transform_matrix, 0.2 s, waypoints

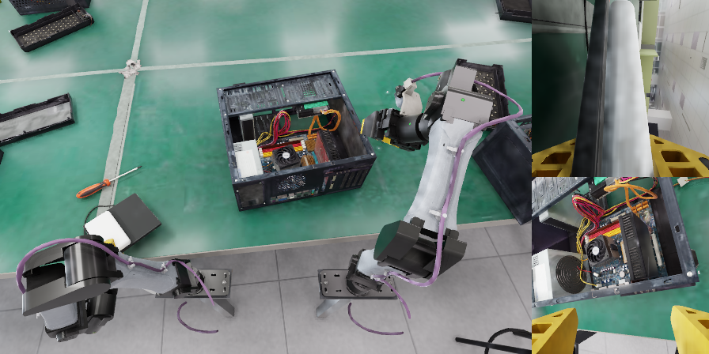R 286 -244 311, 49 42 -76, 2 -88 -47, 61. L 79 444 89, 97 19 -17, 17 4 98, 31. Camera -164 1 876, 50 3 -86, 1 -100 -3
right matrix: 0.873 0.018 0.487 0.286 -0.218 -0.880 0.422 -0.244 0.436 -0.474 -0.764 0.311; gripper: 0.061
left matrix: -0.198 0.169 0.966 0.079 0.980 0.040 0.194 0.444 -0.005 0.985 -0.173 0.089; gripper: 0.031

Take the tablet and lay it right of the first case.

right matrix: 0.889 0.004 0.458 0.284 -0.277 -0.791 0.545 -0.229 0.365 -0.611 -0.702 0.310; gripper: 0.060
left matrix: -0.273 0.117 0.955 0.092 0.962 0.041 0.270 0.467 -0.008 0.992 -0.124 0.139; gripper: 0.000
